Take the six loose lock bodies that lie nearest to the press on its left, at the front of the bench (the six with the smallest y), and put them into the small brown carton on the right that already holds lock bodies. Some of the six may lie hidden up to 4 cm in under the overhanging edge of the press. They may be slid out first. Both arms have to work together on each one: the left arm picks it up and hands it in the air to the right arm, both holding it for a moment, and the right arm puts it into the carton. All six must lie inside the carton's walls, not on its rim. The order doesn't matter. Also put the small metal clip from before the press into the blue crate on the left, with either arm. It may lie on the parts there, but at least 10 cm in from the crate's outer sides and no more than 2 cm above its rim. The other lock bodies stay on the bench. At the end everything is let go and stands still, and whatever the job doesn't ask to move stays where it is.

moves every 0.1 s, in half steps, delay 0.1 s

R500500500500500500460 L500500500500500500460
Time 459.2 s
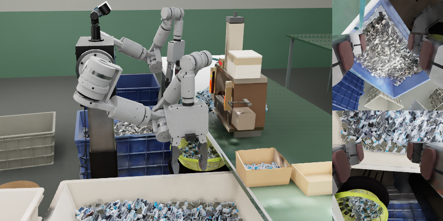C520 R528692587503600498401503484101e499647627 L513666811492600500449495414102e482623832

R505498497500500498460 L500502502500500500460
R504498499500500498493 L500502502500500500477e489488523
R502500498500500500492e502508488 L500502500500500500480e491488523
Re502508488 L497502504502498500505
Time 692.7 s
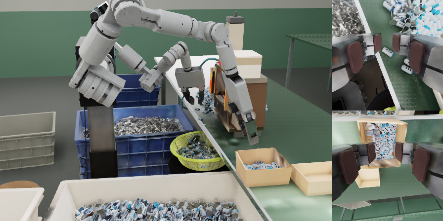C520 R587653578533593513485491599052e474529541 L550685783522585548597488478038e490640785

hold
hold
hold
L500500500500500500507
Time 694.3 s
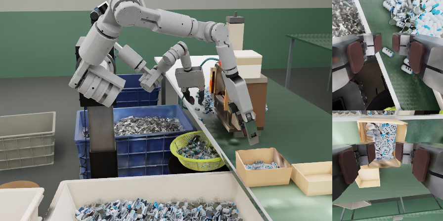C520 R587653578533593513485491599053e474529541 L550685783522585548597488478037e490640785

hold
L500502500500500500482
L500502500500500500486
L500514502500500500506
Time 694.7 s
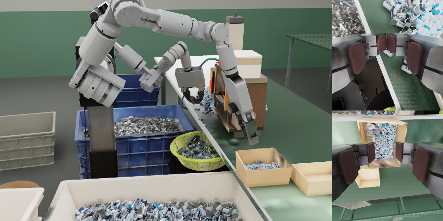C520 R587653578533593513485491599052e474529541 L550685782522585548597488478018e490640785

L498524502
L500522502
L504518503
L502512502
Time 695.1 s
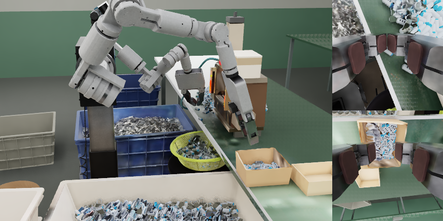C520 R587653578533593513485491599051e474529541 L550688782523585548596487477016e489642785

L500510500
L500508500
L500508502
L500508500
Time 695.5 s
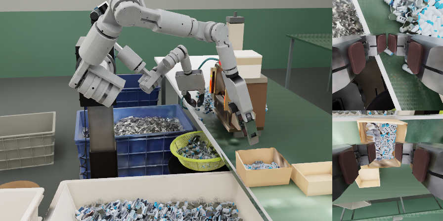C520 R587653578533593513485491599052e474529541 L551690782523585548596487477018e489643785

L500506500
L499502490
L501502480
L501502478
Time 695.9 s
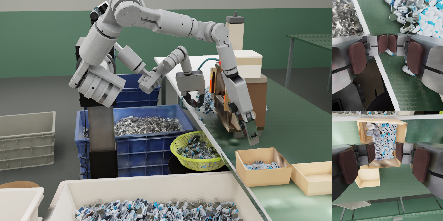C520 R587653578533593513485491599052e474529541 L551690782523585548597487477017e488643785

L500500476e498502473
L500500474e498502471
L500502476
L501502476
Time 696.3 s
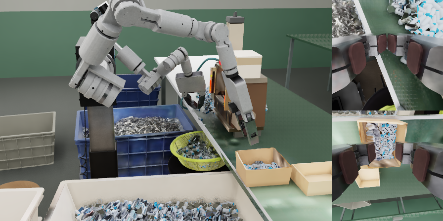C520 R587653578533593513485491599051e474529541 L551690777523584548597487477017e488643780

L501500476
L500500476
L500500476
L501500476
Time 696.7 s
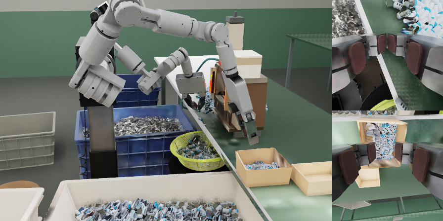C520 R587653578533593513485491599051e474529541 L551691772523585548597487477017e489642776

L501500476
L501500476
L500500474
L500500476
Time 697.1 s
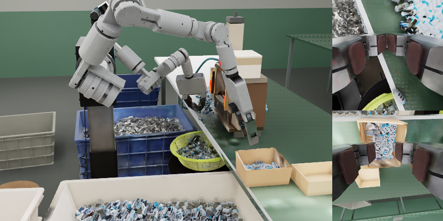C520 R587653578533593513485491599052e474529541 L551691767523585548597487477017e489641772

L501500478
L502500486
L500500488
L500500486
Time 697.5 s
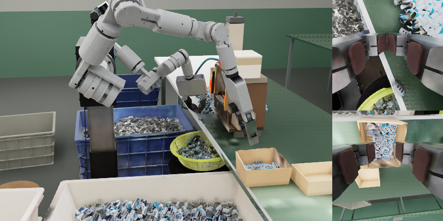C520 R587653578533593513485491599052e474529541 L551691763522585548597488477017e488640769

L500502484
L501498490
L501496496e505490505
L500488500e507486507
